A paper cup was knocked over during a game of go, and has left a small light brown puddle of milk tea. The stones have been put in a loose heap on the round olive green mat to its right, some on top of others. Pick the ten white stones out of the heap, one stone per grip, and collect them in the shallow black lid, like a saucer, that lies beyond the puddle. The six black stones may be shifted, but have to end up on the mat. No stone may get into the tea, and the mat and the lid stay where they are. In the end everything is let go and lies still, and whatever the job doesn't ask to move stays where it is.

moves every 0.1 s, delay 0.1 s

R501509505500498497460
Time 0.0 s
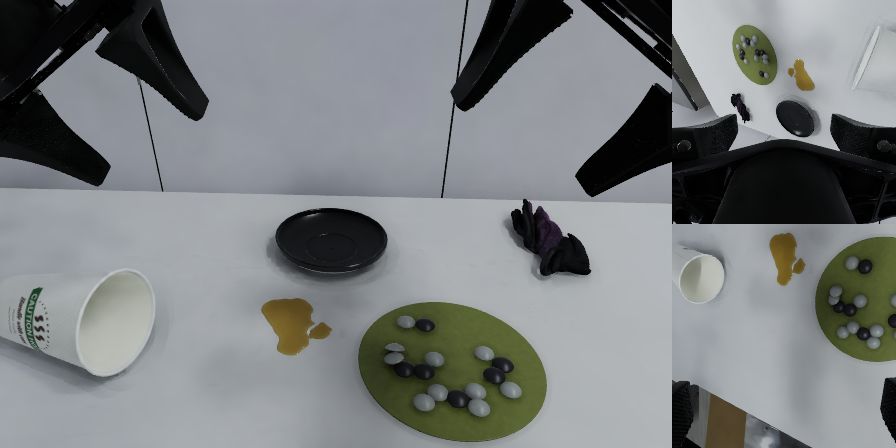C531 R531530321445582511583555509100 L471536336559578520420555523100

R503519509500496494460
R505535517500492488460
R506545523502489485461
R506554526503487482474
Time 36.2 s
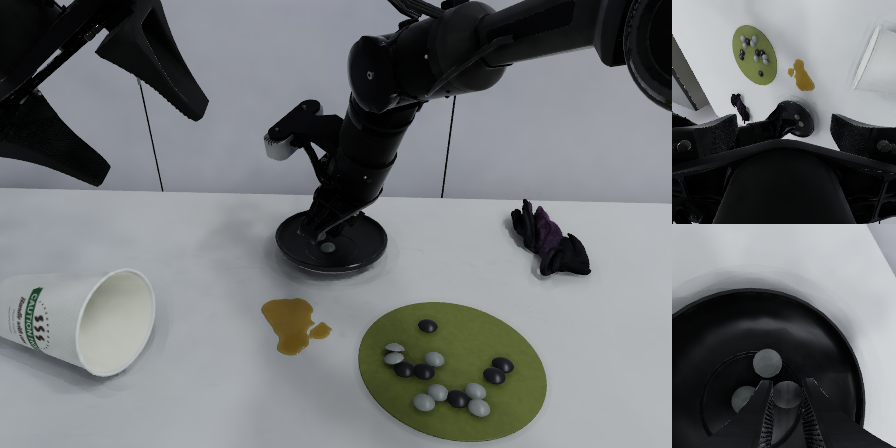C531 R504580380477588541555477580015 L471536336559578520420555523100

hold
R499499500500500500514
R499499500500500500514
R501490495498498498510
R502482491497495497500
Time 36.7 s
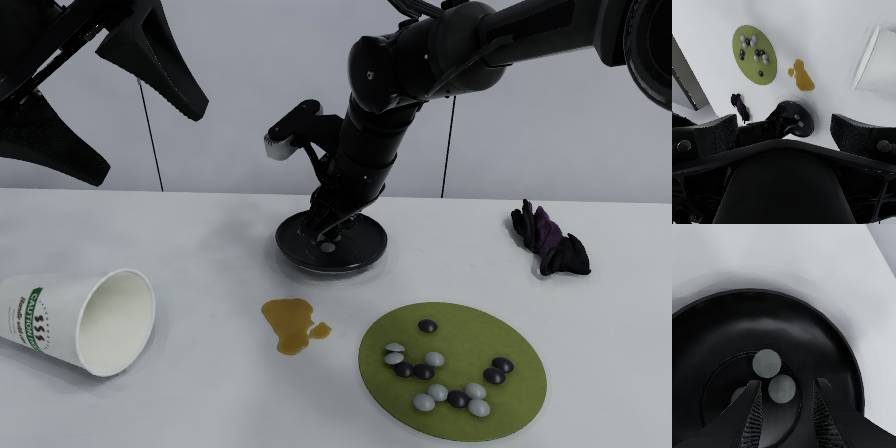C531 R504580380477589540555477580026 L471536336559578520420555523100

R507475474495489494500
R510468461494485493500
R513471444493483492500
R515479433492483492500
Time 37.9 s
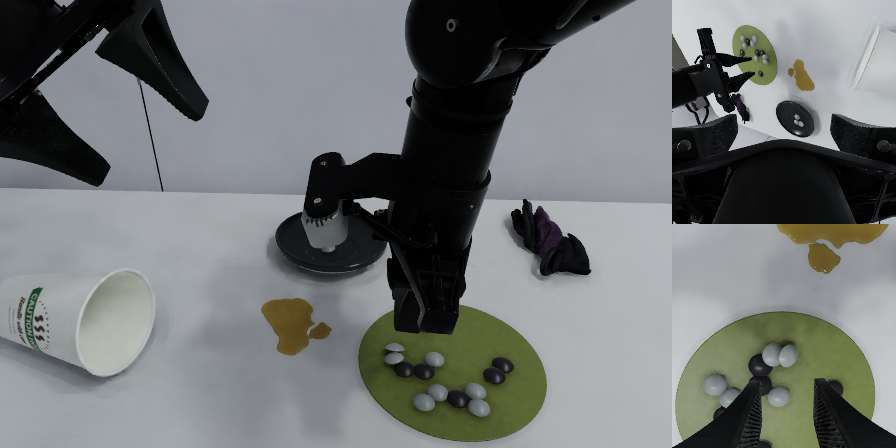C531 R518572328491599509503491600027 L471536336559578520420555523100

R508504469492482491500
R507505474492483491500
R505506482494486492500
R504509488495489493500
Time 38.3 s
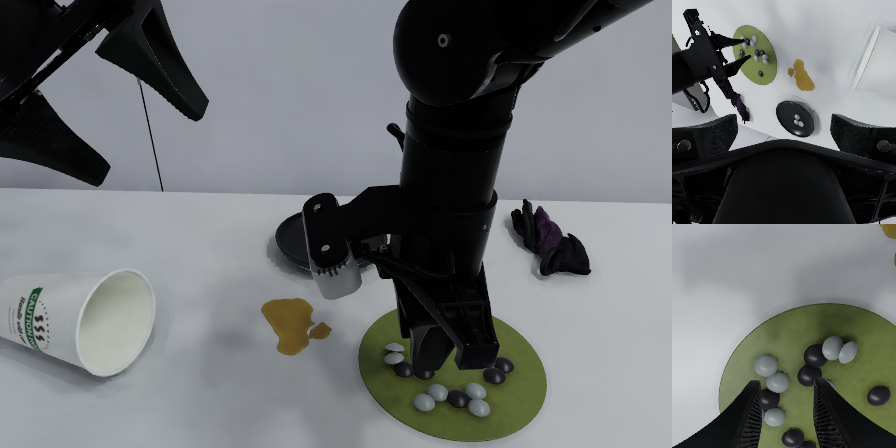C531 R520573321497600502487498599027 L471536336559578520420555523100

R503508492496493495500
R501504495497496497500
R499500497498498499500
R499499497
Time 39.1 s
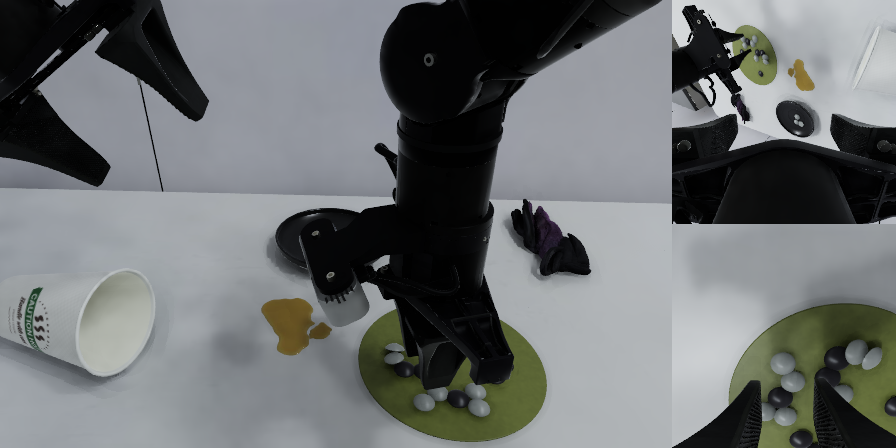C531 R521575319502600498479502598027 L471536336559578520420555523100

hold
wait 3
R500505500
R500511501
R500517501
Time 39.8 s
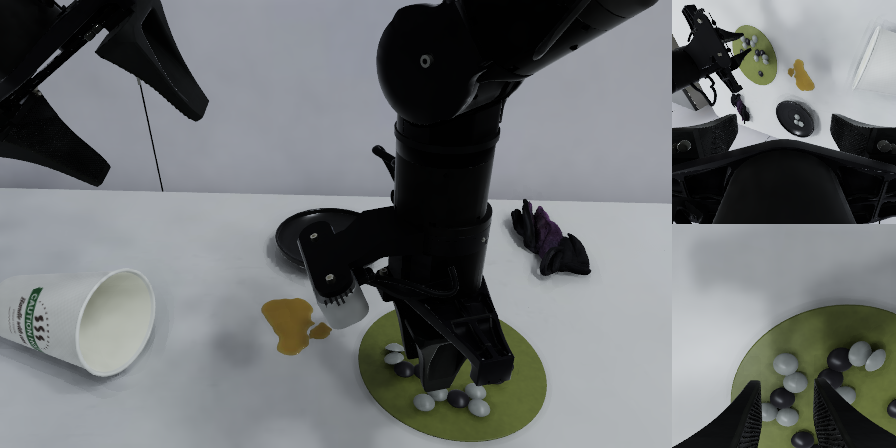C531 R521576319502600497479503598027 L471536336559578520420555523100

R500520501
R500519501
R501517500
R502513500
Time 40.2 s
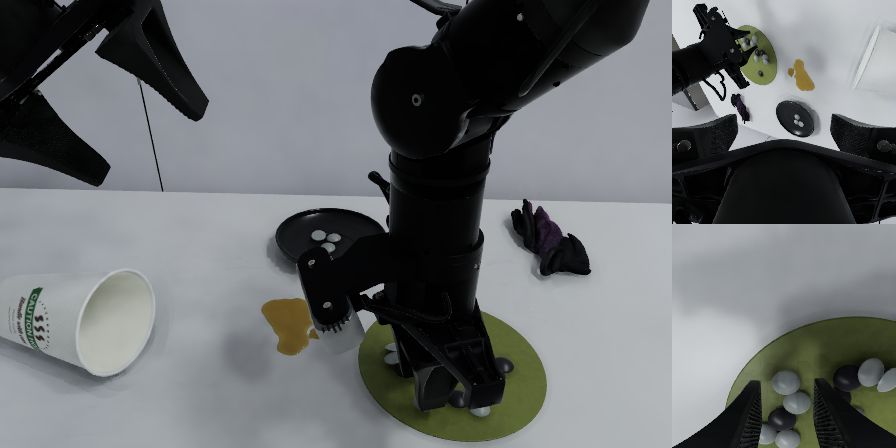C531 R520582319502600497478504598027 L471536336559578520420555523100

R502510501
R502506501
R502504500
R502503500
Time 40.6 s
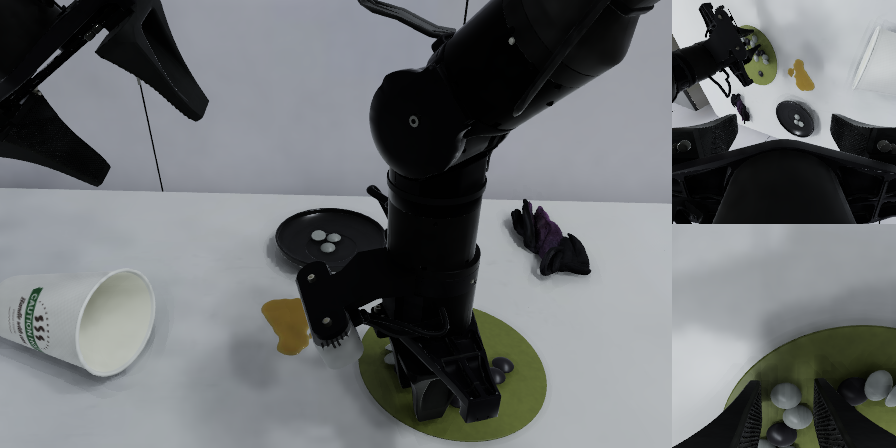C531 R520583319502600497478504598027 L471536336559578520420555523100

R502503500
R502503500
R502502500
R502501501
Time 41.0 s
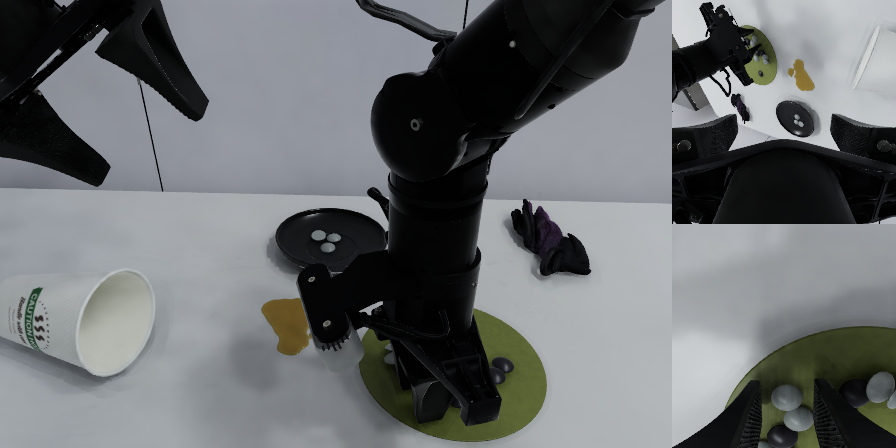C531 R520584319502600497478504598027 L471536336559578520420555523100

hold
hold
R500501500500500500482
R501501500500500500482
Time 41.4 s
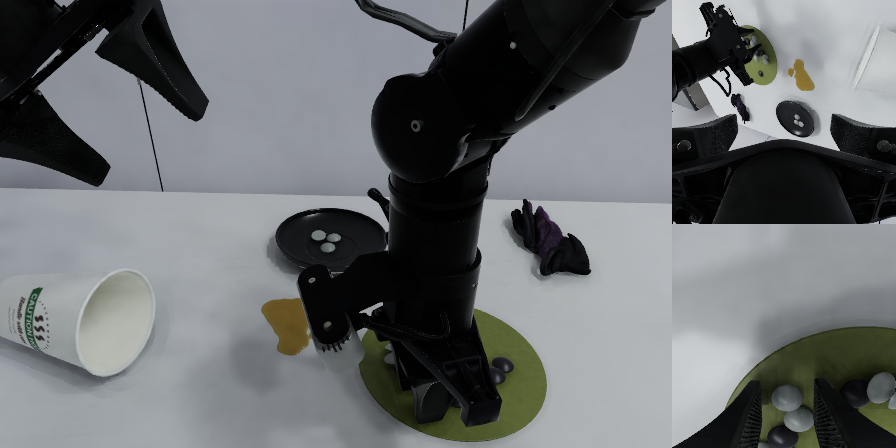C531 R520584319502600497478503598023 L471536336559578520420555523100

R501500498499500499490
R502500498499500499495
R502500498499500499495
R502500498499500499495
R502494498499500499505
R502487498
R502477498
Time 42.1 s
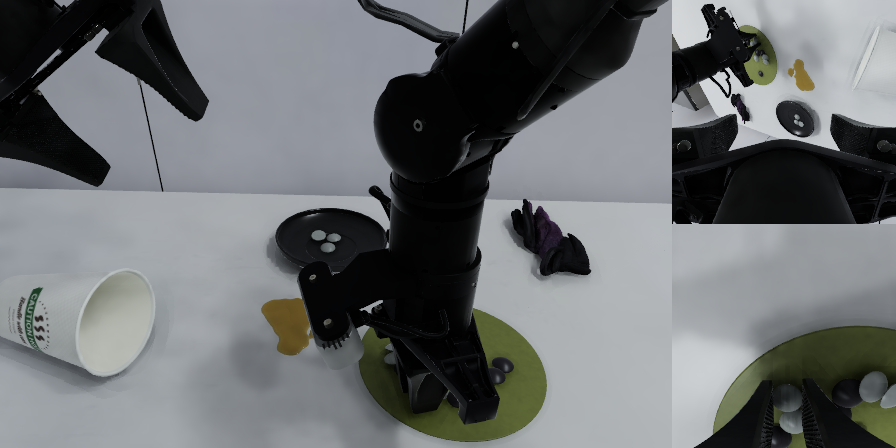C531 R520584319502600497479503598014 L471536336559578520420555523100

R499467501
R495471505503500502500
R493479507503499503500
R493487507503499503500
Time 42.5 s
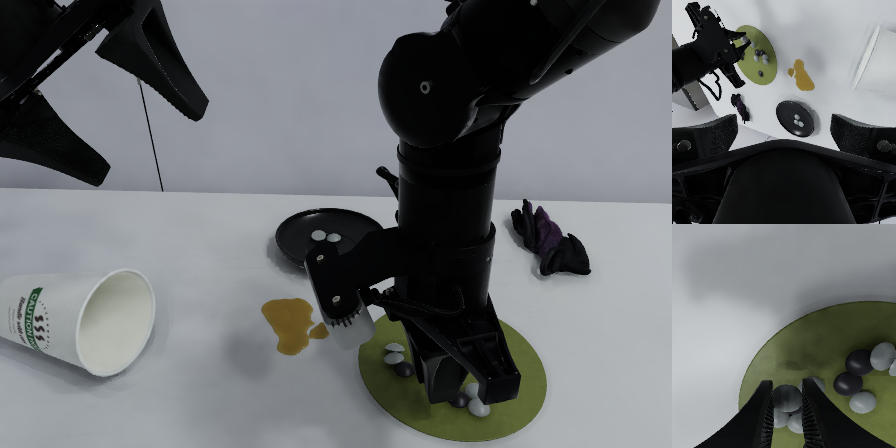C531 R522578318504600495479506598014 L471536336559578520420555523100

R492490506503499503500
R493490507503499503500
R493490507503499503500
R493491506503499502500
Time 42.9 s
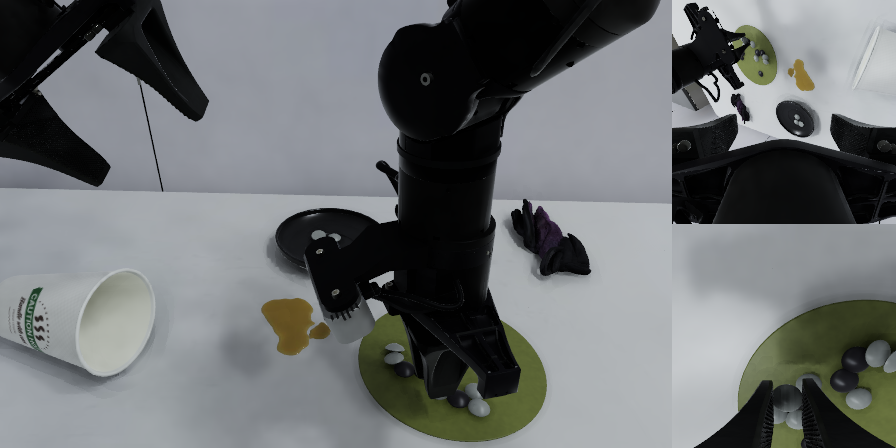C531 R522577318504600495479505598014 L471536336559578520420555523100

R495494503
R498498501
R500500500
R500500500
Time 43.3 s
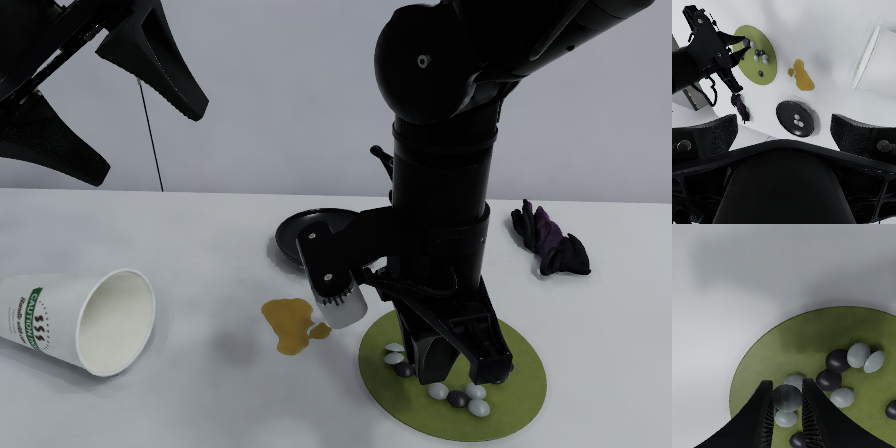C531 R520576319502600497478503598014 L471536336559578520420555523100

hold
R496495511501504502500
R492490522503507504500
R489485540505512507500
R489484552506517509500
R488486563506520510500
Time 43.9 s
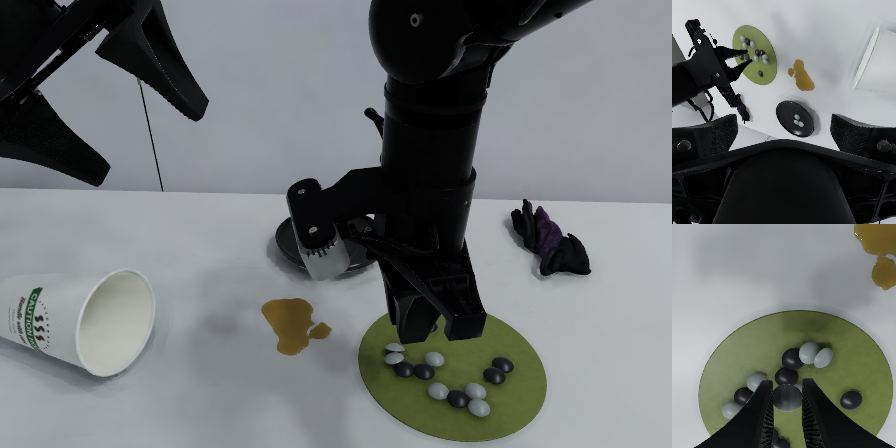C531 R517570328497600503484496599014 L471536336559578520420555523100

R487489567506521511500
R481494569506520511500
R477499568506520511500
R472507563505520511500
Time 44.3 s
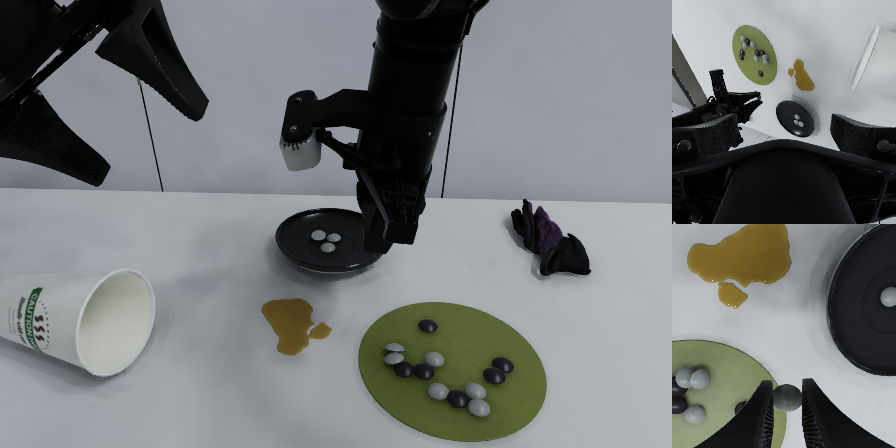C531 R510565354486598517509484598014 L471536336559578520420555523100

R470512559505521511500
R472519548505521512500
R475523539506521512500
R481526528506519511500
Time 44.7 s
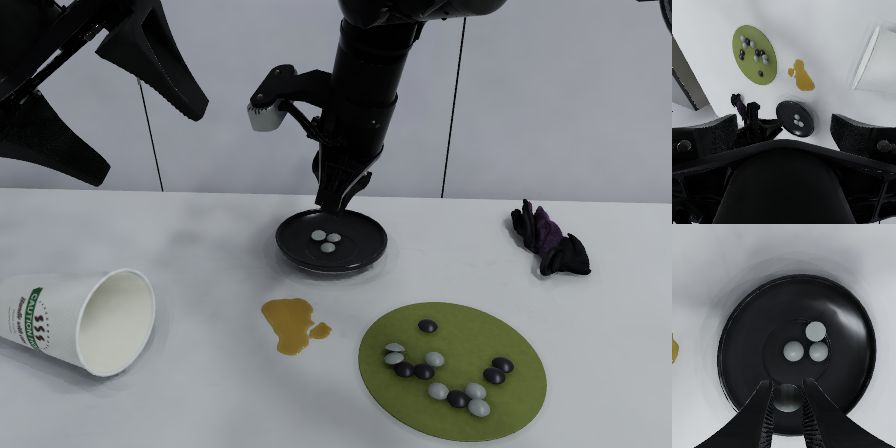C531 R502568370480595526529480594014 L471536336559578520420555523100

R484526523508518511500
R490523515507514509500
R495522509506511507500
R498520505503506503500
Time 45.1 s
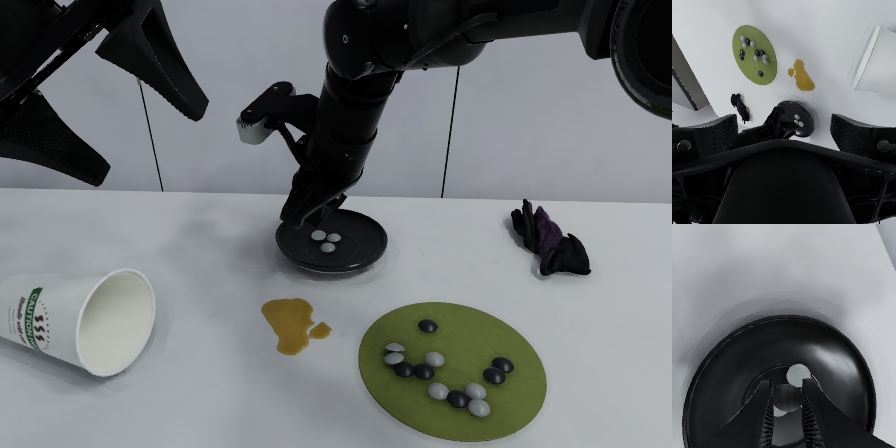C531 R498575376476590536548479585014 L471536336559578520420555523100

R499516503502503502500
R499509503
R499508502
R500507501
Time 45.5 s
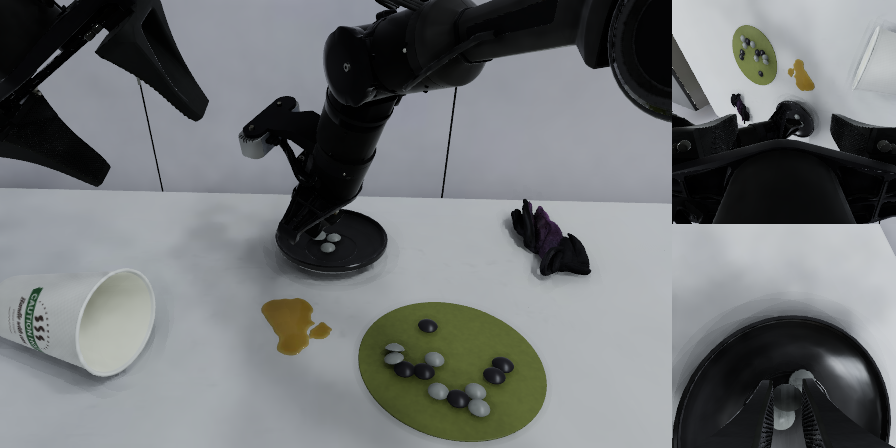C531 R498578377475589539551478583014 L471536336559578520420555523100

R500507501
R500507501
R500507501
R500506501
R501506500
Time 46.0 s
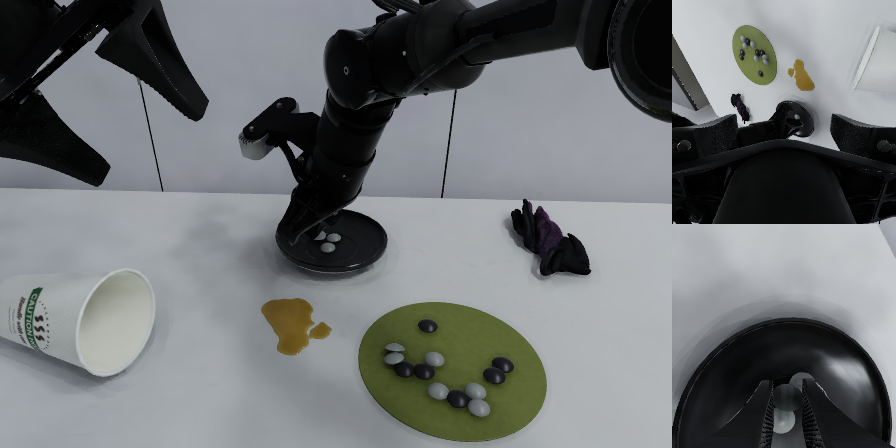C531 R497579377475588539552478583014 L471536336559578520420555523100

R501504500
hold
hold
hold
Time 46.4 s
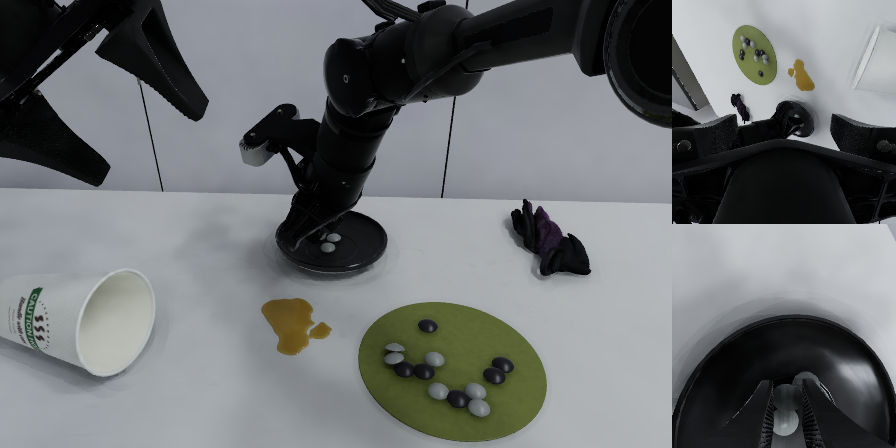C531 R498580377475589539552478583014 L471536336559578520420555523100

hold
R500499500501501500514
R500498500500501500514
R502489496499496498509
R504479492498492496500
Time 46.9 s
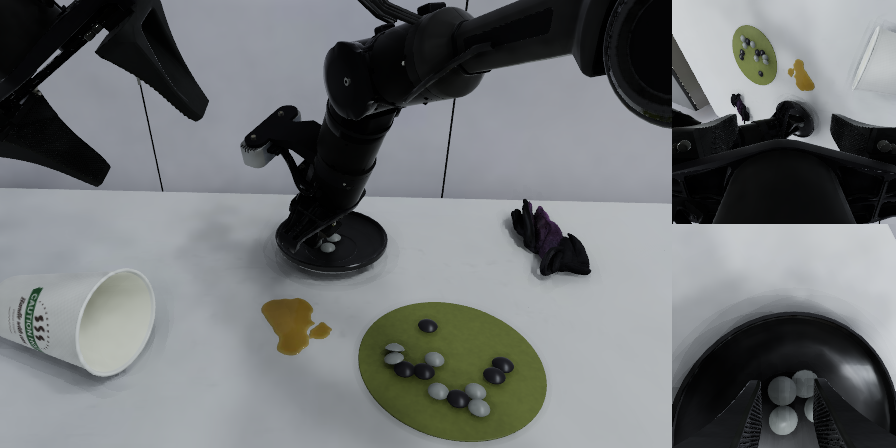C531 R498580377476589539552478582027 L471536336559578520420555523100

R514472476496484492500
R522466463494480491500
R532471448493477490500
R538480439492476489500
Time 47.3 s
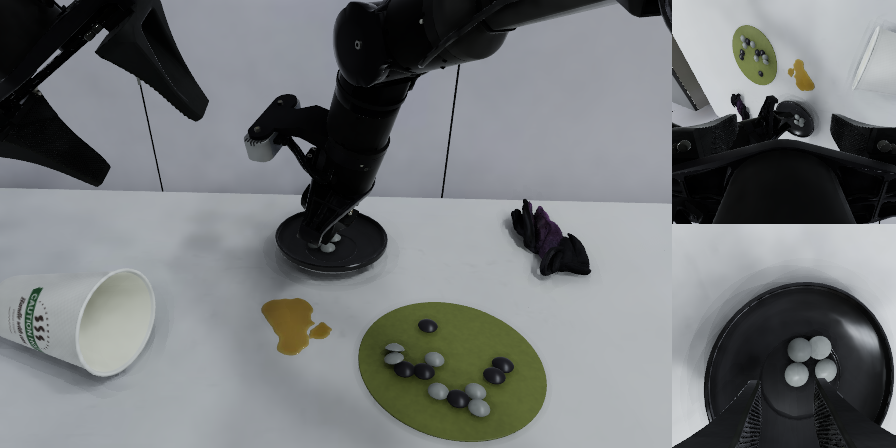C531 R503573366478593530532478592027 L471536336559578520420555523100

R541491436492475489500
R540496437492475489500
R535500445492475489500
R530501453492476489500
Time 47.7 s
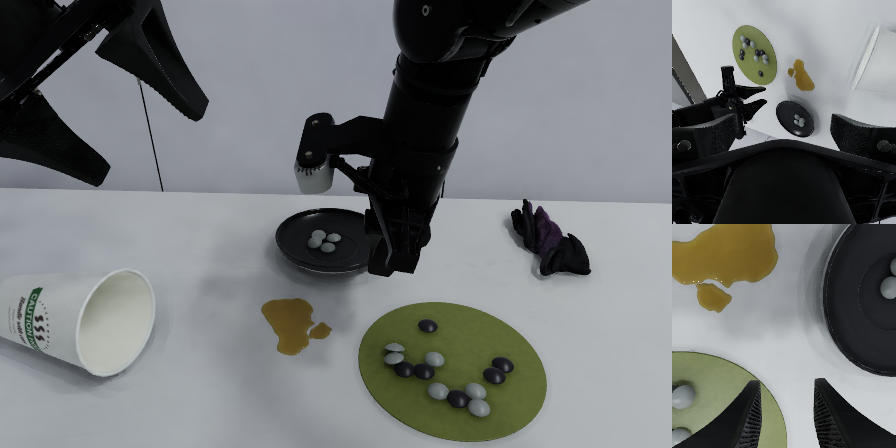C531 R515571348484597517506484599027 L471536336559578520420555523100

R524502461492476489500
R522503466492476489500
R518505473492476489500
R516505477492477489500
